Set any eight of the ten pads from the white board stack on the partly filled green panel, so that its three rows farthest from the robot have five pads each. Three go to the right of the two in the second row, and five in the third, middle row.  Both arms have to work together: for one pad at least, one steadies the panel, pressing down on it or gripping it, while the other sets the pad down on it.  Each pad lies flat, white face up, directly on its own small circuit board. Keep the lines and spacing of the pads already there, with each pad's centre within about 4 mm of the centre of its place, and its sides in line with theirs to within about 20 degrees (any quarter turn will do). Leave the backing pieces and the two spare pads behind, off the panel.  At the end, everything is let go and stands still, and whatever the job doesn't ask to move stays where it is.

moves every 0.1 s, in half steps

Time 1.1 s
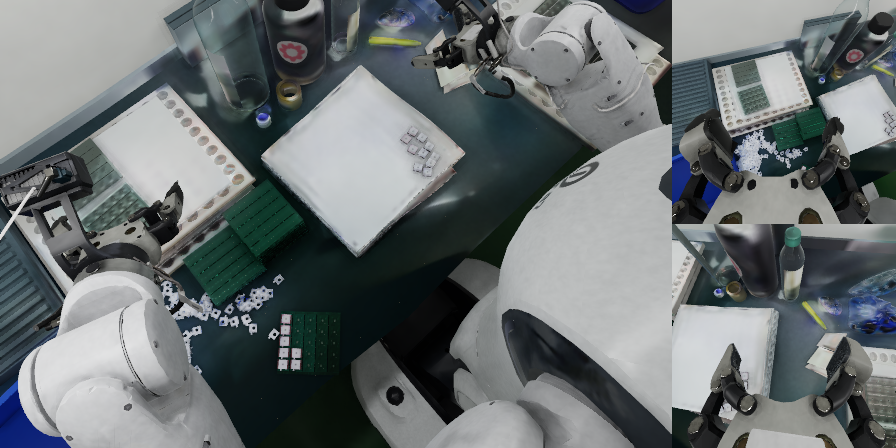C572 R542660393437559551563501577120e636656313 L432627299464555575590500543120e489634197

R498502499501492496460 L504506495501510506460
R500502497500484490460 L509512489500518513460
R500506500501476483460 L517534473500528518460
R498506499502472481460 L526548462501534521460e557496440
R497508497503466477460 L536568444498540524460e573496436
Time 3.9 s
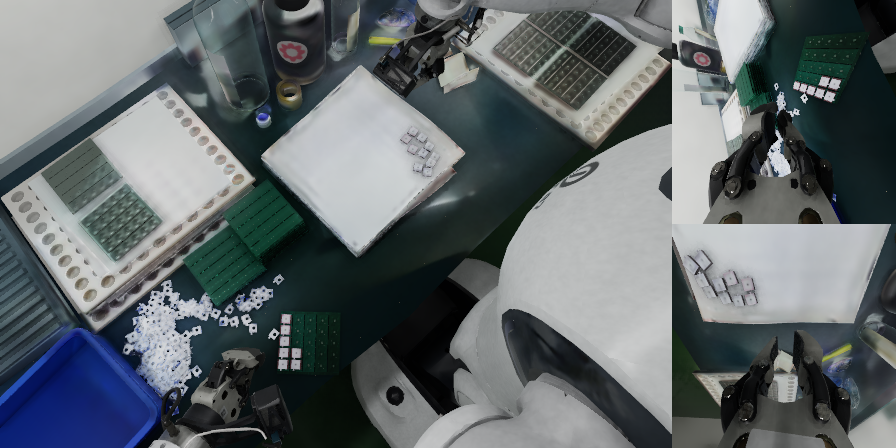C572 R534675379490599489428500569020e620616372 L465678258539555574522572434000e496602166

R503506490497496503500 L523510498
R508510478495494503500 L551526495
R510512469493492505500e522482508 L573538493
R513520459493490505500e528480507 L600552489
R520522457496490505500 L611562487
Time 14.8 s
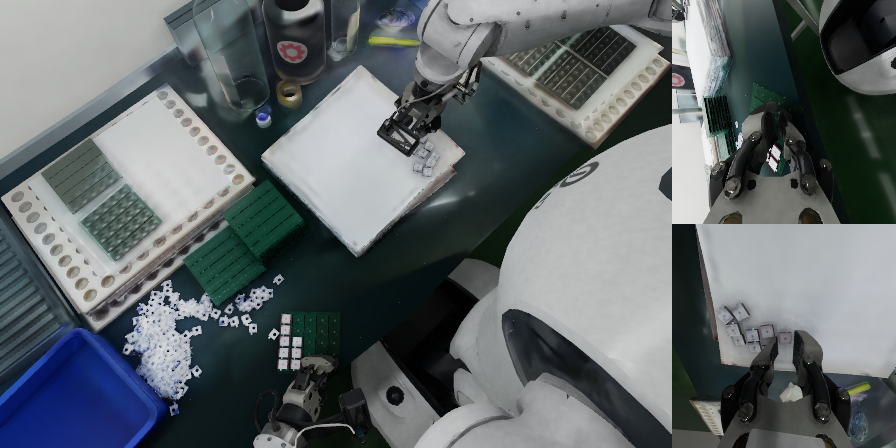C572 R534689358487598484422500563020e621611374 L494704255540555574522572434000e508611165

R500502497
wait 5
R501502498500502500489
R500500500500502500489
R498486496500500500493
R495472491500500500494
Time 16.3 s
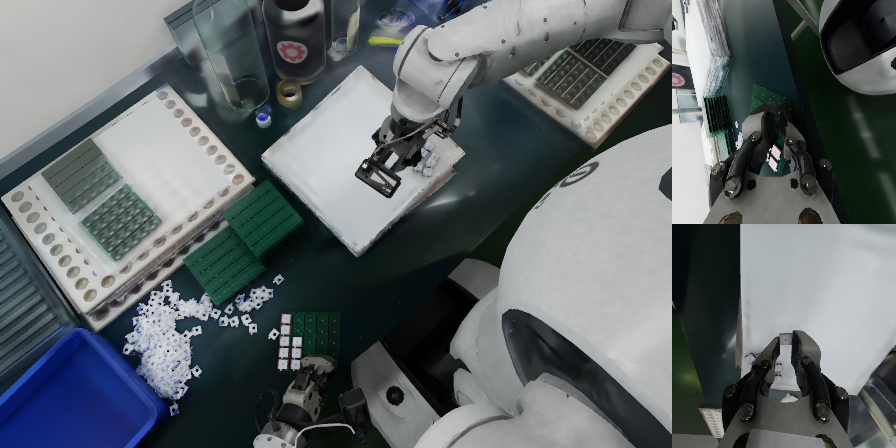C572 R520683334484597485417495555015e605613371 L494704255539555574522572434000e508611165

R430500371503470513500
R430500373504468514500
R430500373505466512490
R429500372505466512490
R429500372504468514504
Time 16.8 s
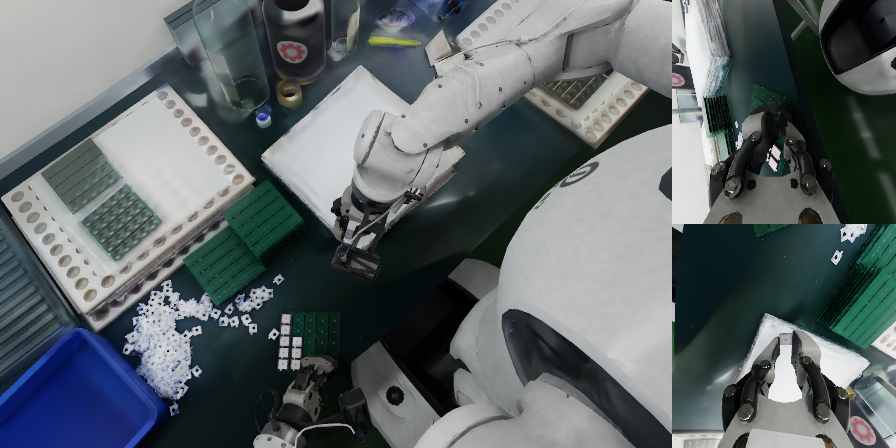C572 R504683306478596484406484531015e584617360 L494704255539555574522572434000e508611165

R430502373503470513500
R432506375504470511490
R432518377504474511490
R434530379502478510504
R448556403502488504500
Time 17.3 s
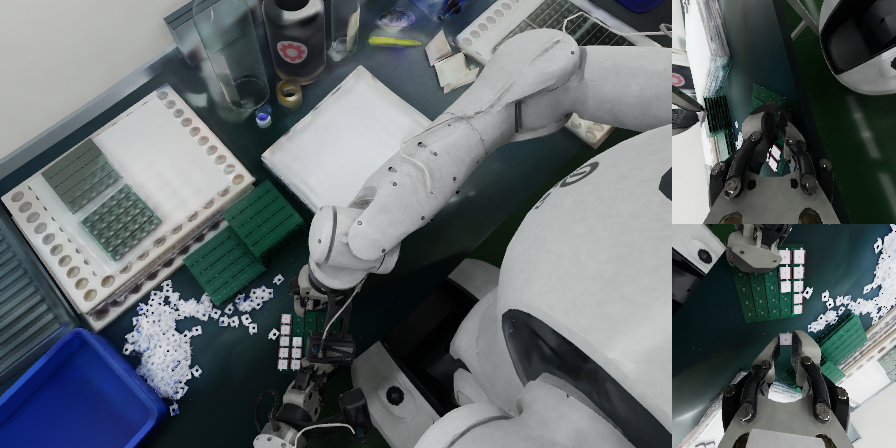C572 R485687272472594480404472505015e564619337 L494704255539555574522572434000e508611165

R460574423502494501500
R479568459501498498490
R493548484
R497524500500502500504
R500508500
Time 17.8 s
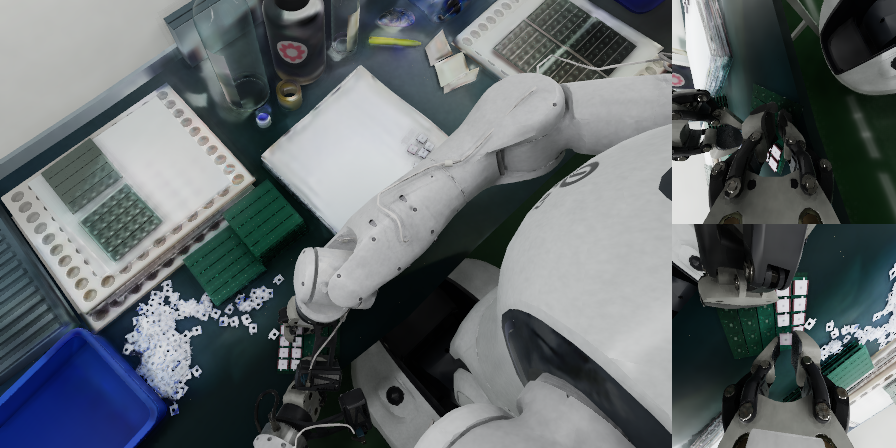C572 R481699264473594480404473503015e560622324 L494704255539555574522572434000e508611165

hold
R500500500500500500490
R499510502
R499520502500500500504
R499522502
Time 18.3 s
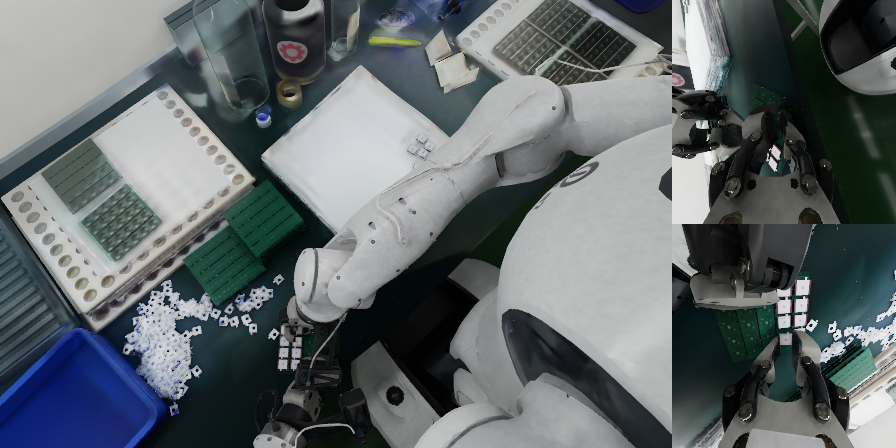C572 R481701264472594480404473503015e560622323 L494704255539555574522572434000e508611165

R500518500
R500508500500500500490
hold
R500502500500502500504
hold
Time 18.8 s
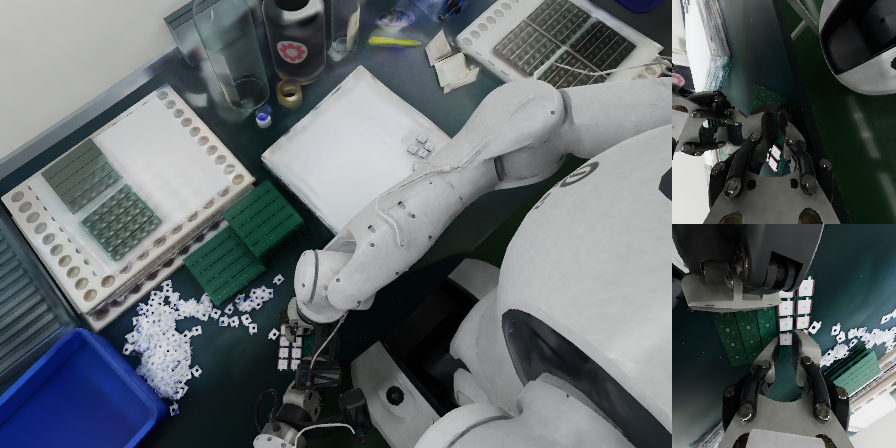C572 R481703264473594480404473503015e560623322 L494704255539555574522572434000e508611165

R500500500500500500514
R500500500500500500505
R500484500
R500466500
R511430522499502502500
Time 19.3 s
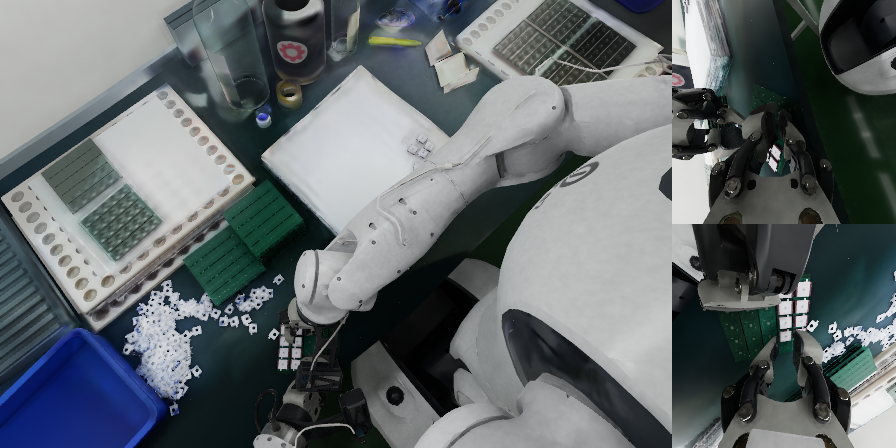C572 R482698264473594480404473504020e561622326 L494704255539555574522572434000e508611165

R523406545500504500500
R542416584497512497500
R560434606495518496500
R573464629496524492500
R575478623496526492500e589508593
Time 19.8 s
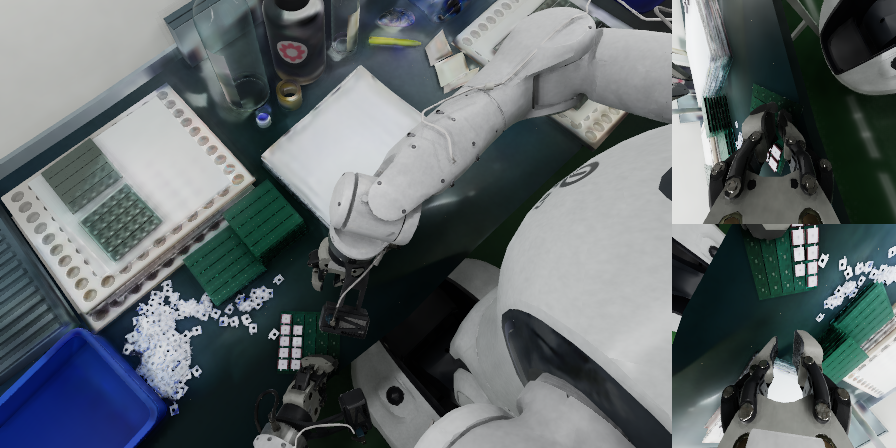C572 R496684288476595482404479518020e574620349 L494704255539555574522572434000e508611165

R577490627496530489500e595506583
R580494623493534486500
R578496626495534488500
R577494627496534489500
R578496629497532487500
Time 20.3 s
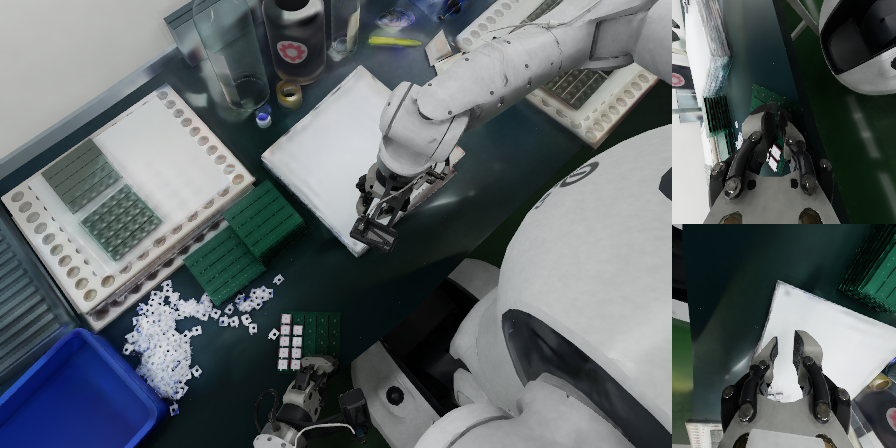C572 R517684319482597483412492546020e599618366 L494704255539555574522572434000e508611165

R577494630496530489500
R577494630498526490500
R577494630498524493500e598458529
R572496621498516496500e590460519
R570500614501510496500
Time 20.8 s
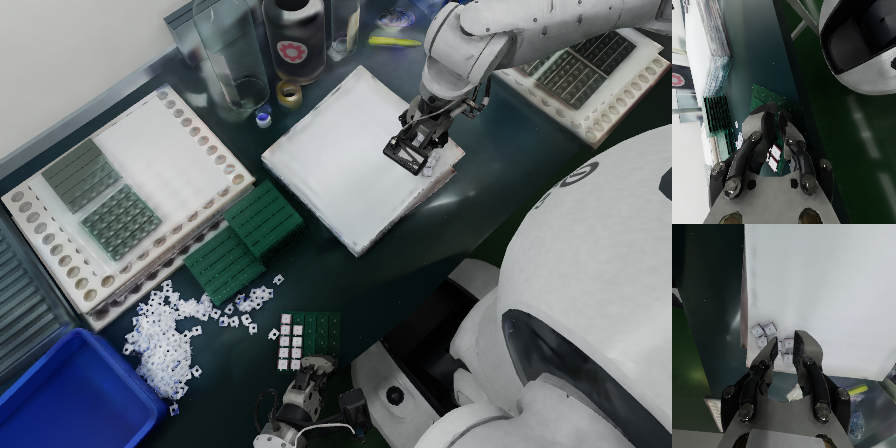C572 R536684349487598483421500561020e622611374 L494704255539555574522572434000e508611165

R548506578501506498500
R528506551
R511504522
R504500511
R497498503
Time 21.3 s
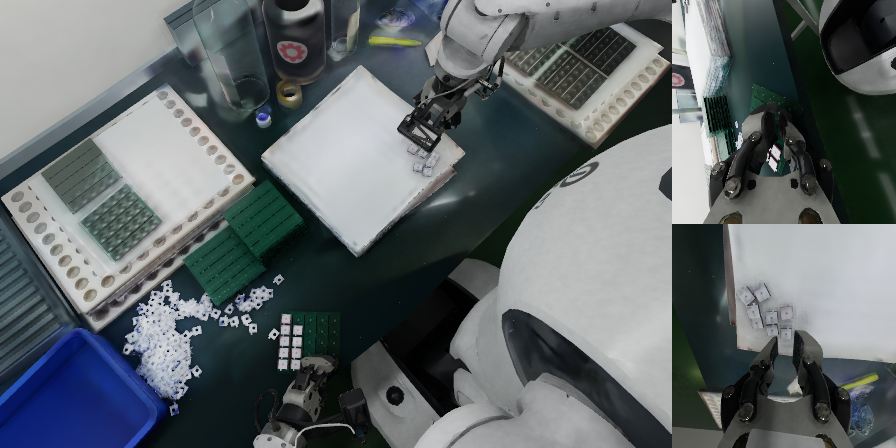C572 R542685358487598484422500563020e629609374 L494704255539555574522572434000e508611165

R497496503
R497496503
R497496503
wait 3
R500510500500506500500
R500522500500512500500
R503524497498508499500
R503520497
R501512498
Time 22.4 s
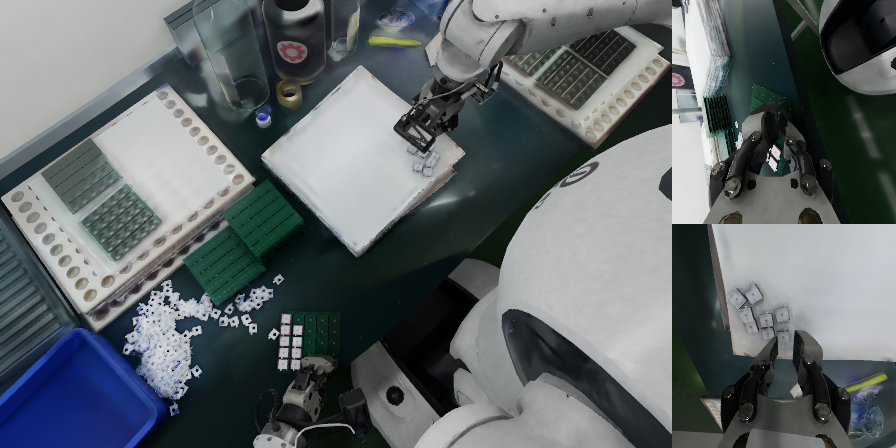C572 R541688359486598485426500567020e629611373 L494704255539555574522572434000e508611165

R502508494
R502506494
R502506494
R502506494
R502506494
R501504496
R501504496
R502498494
R502490494
R501486496
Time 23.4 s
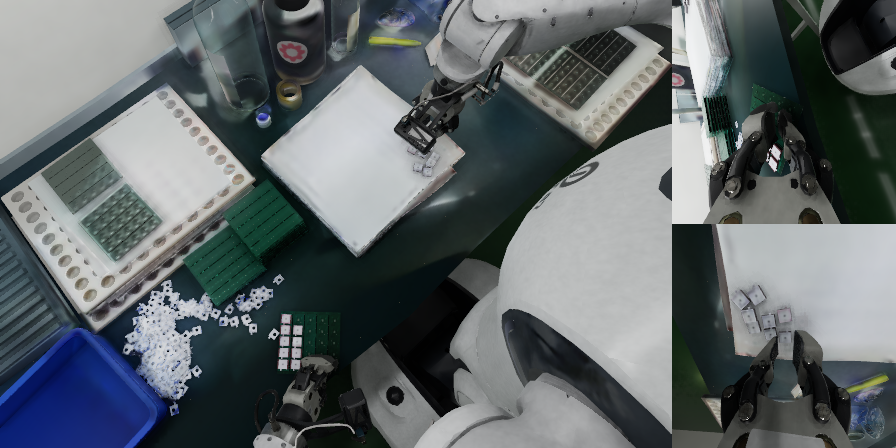C572 R542688358486598484425500567020e629610374 L494704255539555574522572434000e508611165

R500486500
R502492501
R500494500
hold
hold
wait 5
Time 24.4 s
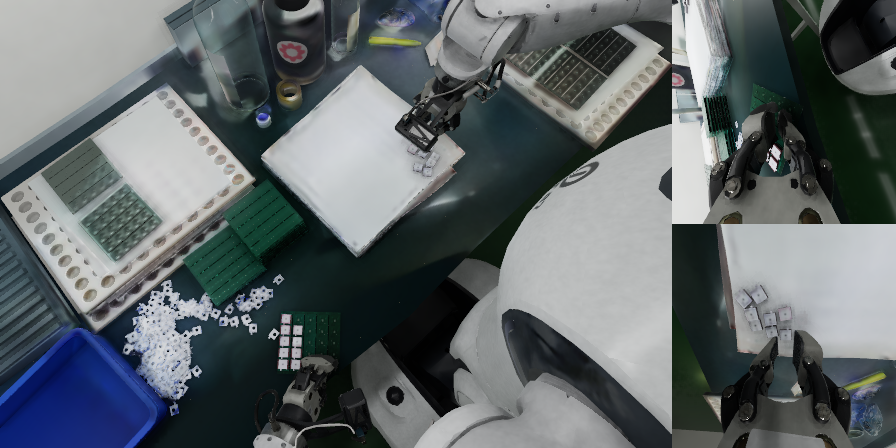C572 R542686358486598484425500567020e629610374 L494704255539555574522572434000e508611165

hold
R498508499500498500500
R497516497500496500500
R498520496
R501518496
R504512495
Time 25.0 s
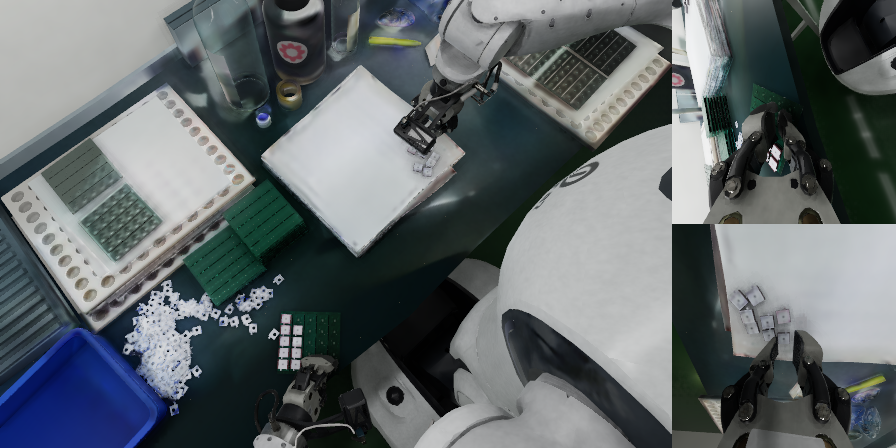C572 R541688358486598484425499566020e629611373 L494704255539555574522572434000e508611165

R503506497
R503506497
R503506497
R503506497
R503504497
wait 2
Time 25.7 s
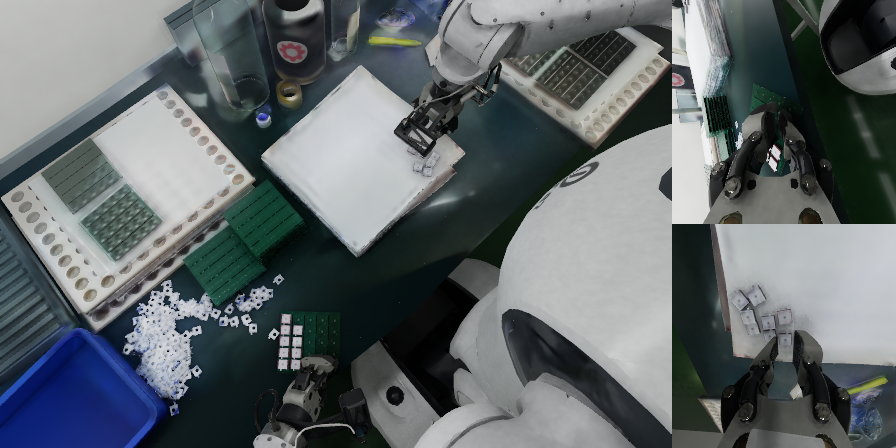C572 R542689358486598484424500565020e629611373 L494704255539555574522572434000e508611165

R500500497500500500489
R498500499500500500489
R495486493500500500494
R492474488500500500494
R466468454502496501494
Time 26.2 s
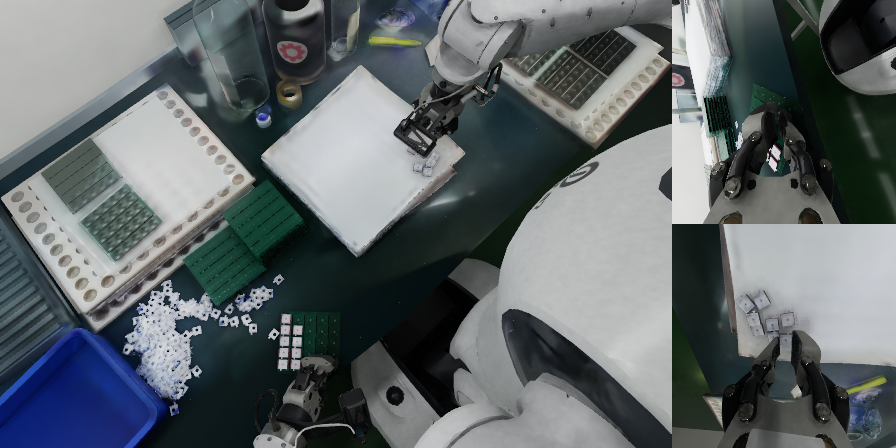C572 R540687355487598484425501566015e626611373 L494704255539555574522572434000e508611165

R441470423502494504504
R424480391502484507500
R422494387502480507490
R418498379502474507490
R420500383504470508504
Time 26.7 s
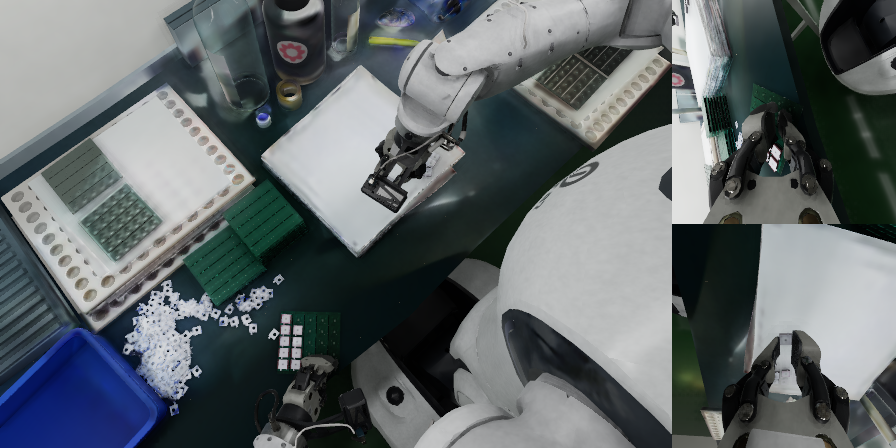C572 R521683329484597484415495553015e605615370 L494704255539555574522572434000e508611165

R419498382502466510500
R420500380502466510500
R419500382504466511500
R421500381504464511500e397498434
R420500383504468508490e399494425
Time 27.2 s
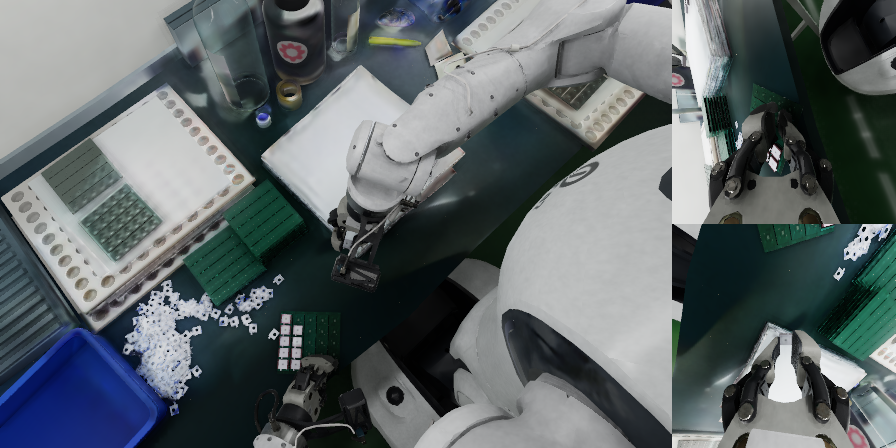C572 R501683298480596481404485524015e579618356 L494704255539555574522572434000e508611165

R418498386505470509504
R419510387504474508500
R422524387503478505490
R439556411503486503490
R456578433502494501504
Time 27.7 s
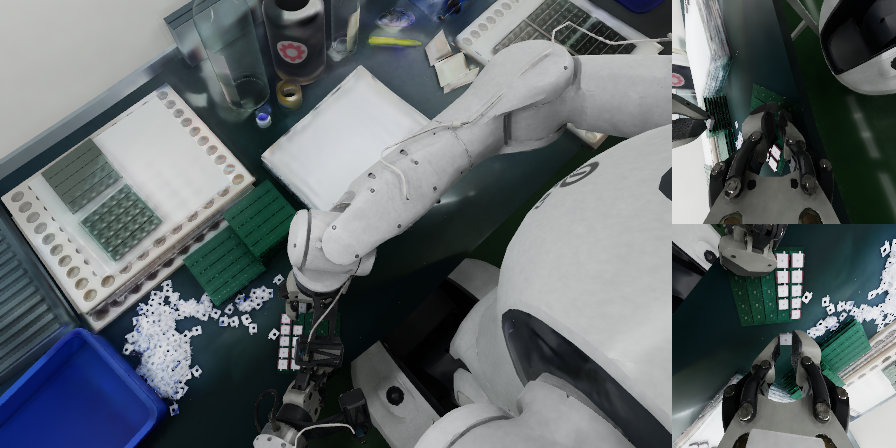C572 R482690272478595480402478504015e561618332 L494704255539555574522572434000e508611165

R482574472
R496552489
R499526502
R500508500
hold
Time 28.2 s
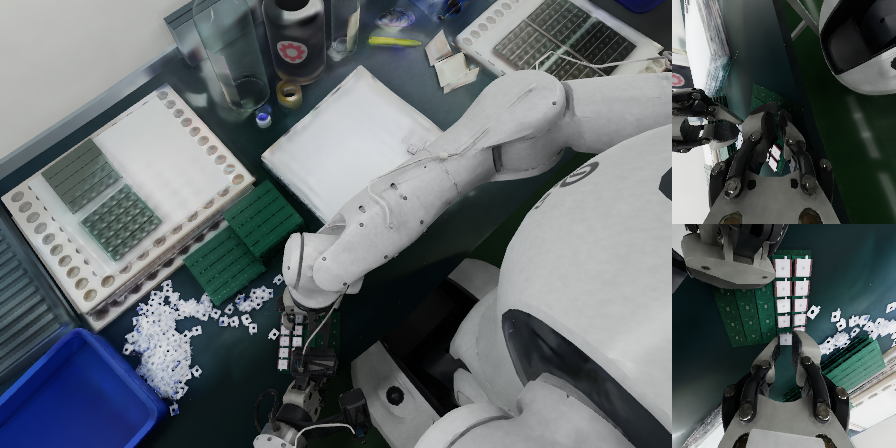C572 R481699269479596480402479504015e559621324 L494704255539555574522572434000e508611165

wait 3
R499510502
R499520502
R499522502
R500518500
R500508500
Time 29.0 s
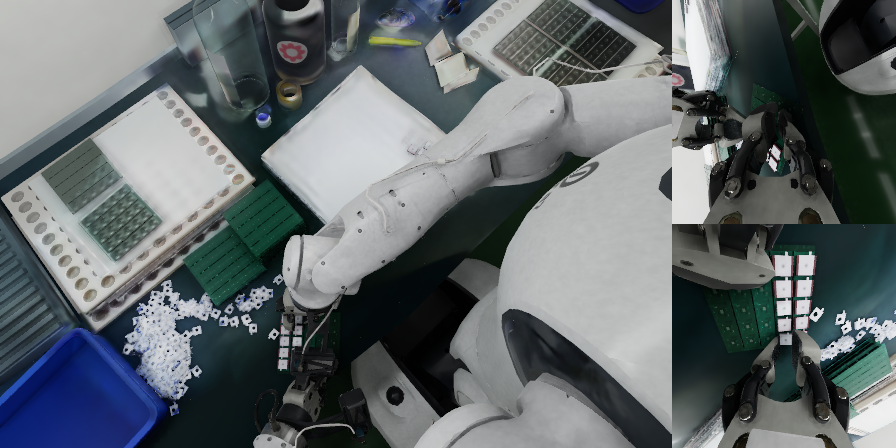C572 R480703269479596480402479504015e559621322 L494704255539555574522572434000e508611165

hold
hold
hold
R500502500500498500514
R500500500500498500505
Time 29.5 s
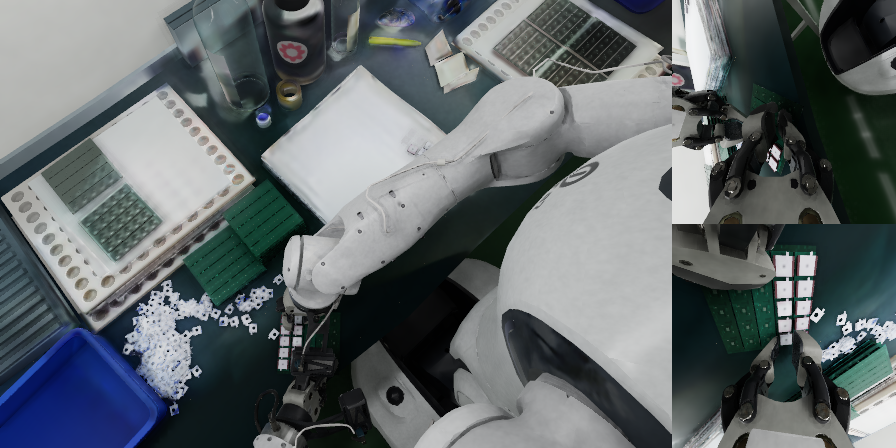C572 R480703269479596480402479503020e560621323 L494704255539555574522572434000e508611165

R502486501
R502472501
R505436512499502502500 L500484500
R513410526497504500500 L500466500
R534412559496510499500 L475434490
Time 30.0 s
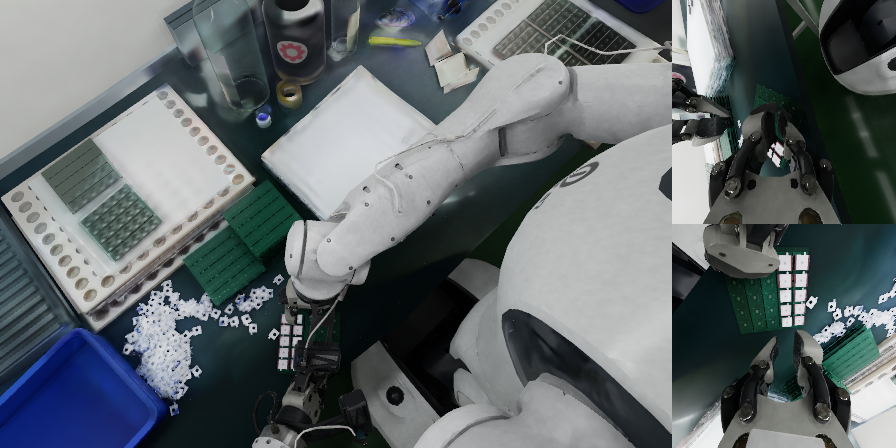C572 R483693271480596480402480505020e560619329 L494702255539555573523572434000e508609164

R553428590497514497500 L448412475
R565462613495520496500e567486617 L411418453
R570480614494522495500e579490606 L390434441
R576494619494524492500 L374448433e454466509
R574496615494528492500 L373452435e445470517
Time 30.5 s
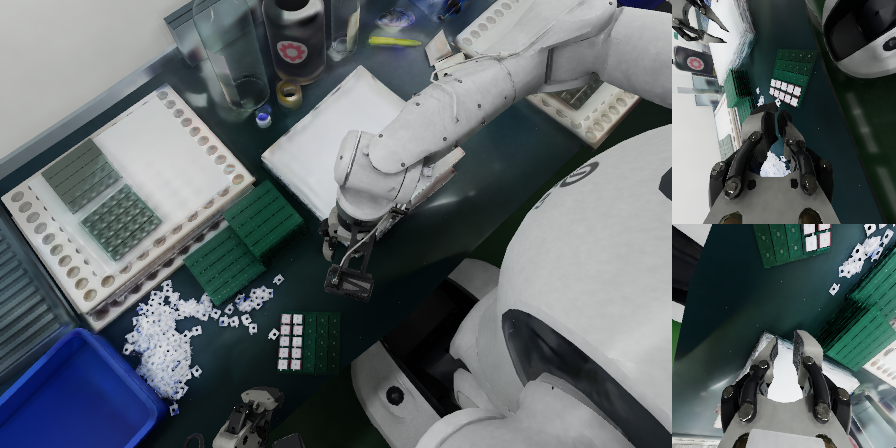C572 R502684300482596479404488526020e580617357 L469683241540554574523572434000e501597163

R573496616494528492500 L380458438
R574494615494528492500 L388458444
R574494618494528492500 L418468464
R574496618495526493500 L445478478e461478520
R574496618495522496500 L478490492e471478513
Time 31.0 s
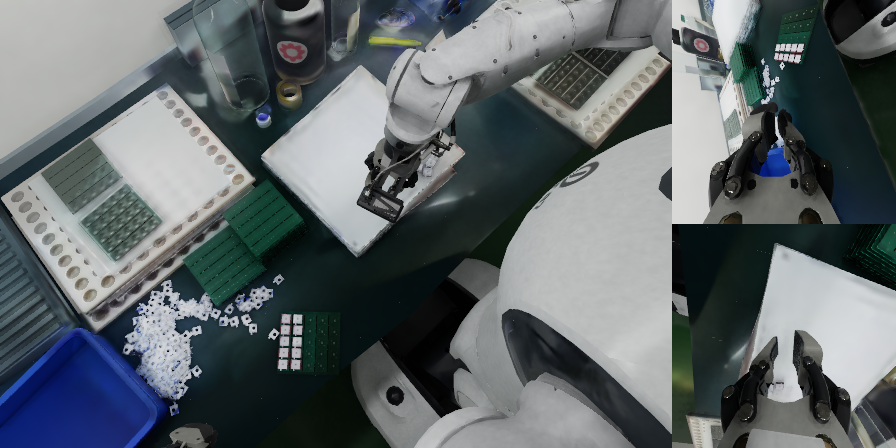C572 R521684329484596478412497548020e605614371 L449675230539555574523572435000e490593167

R574496615495518496500 L495500496
R568498607497514497500
R560500598498508499500 L500496503
R541504567 L501496506
R523508545 L501496506e489484504
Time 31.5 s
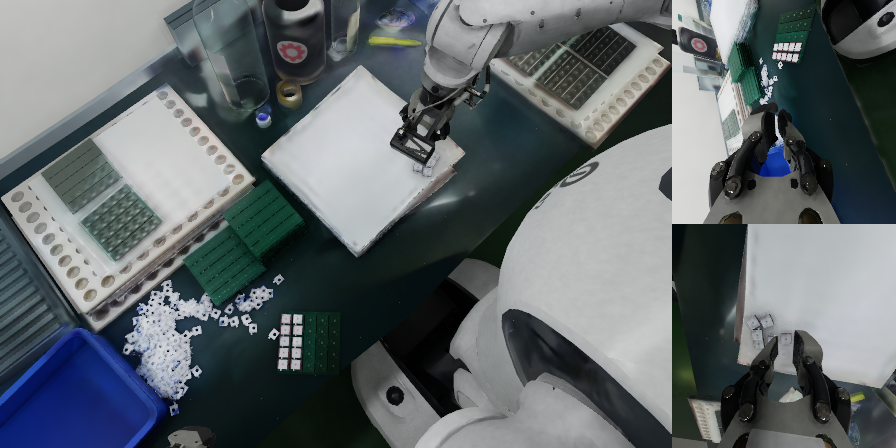C572 R536685351485596477416500554020e623610374 L449675230539555574523572434000e488592168

R508504519 L502498504e489484504
R502500510
hold
L497498503
hold
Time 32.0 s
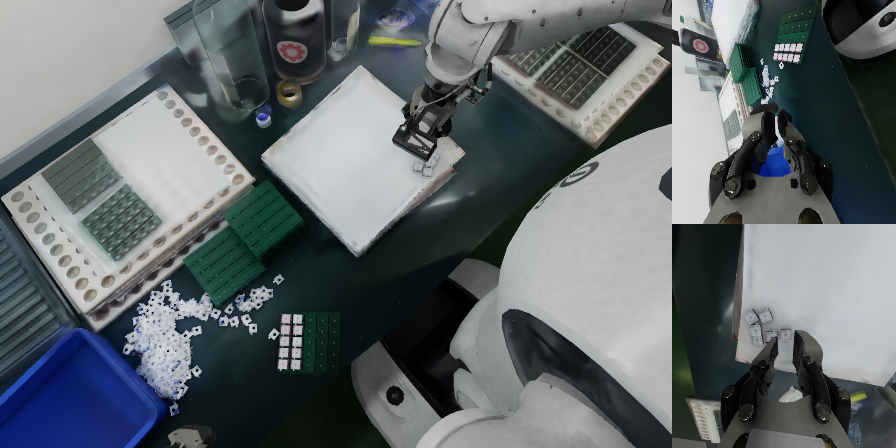C572 R537685352485596477416500554020e624610374 L449675230539555574522572434000e487590168

hold
hold
hold
hold
R500512500500502500500
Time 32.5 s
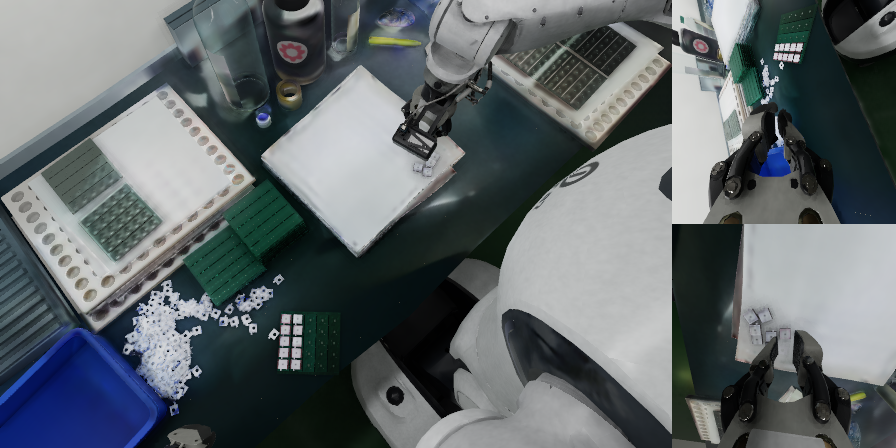C572 R537685352485596477416500554020e625610374 L449675230539555574522572434000e487590169

R501522498500506500500
R503524497
R503520497
R501512498
R501506496e496494502
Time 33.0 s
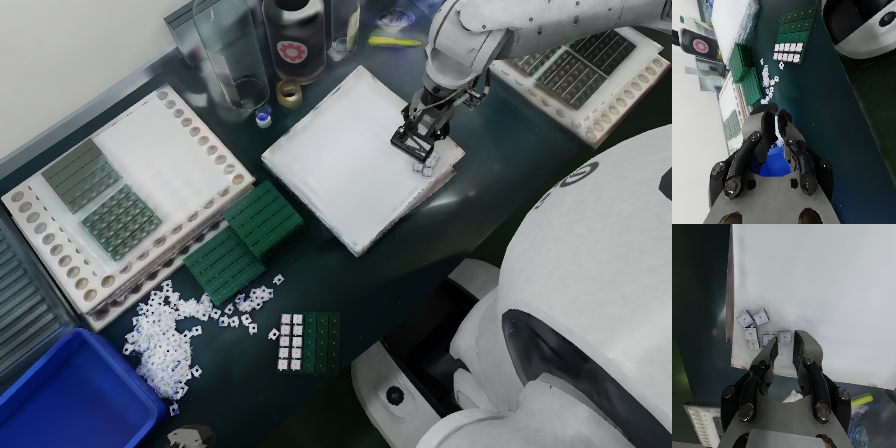C572 R537689353484596477418500557020e625611374 L449675230539555574522572434000e487590169

R501504496e495492503
hold
hold
hold
hold
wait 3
